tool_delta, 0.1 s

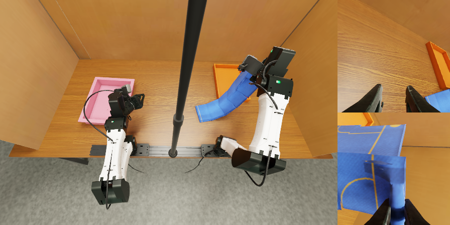R 431 457 456, 48 47 74, 31 -88 36, 12. L -141 638 427, 42 37 83, 79 -59 -14, 25. Camera 854, 1 89 46, 100 -2 0

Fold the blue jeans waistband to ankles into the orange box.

R494529492490513486488 L500500500500500500501
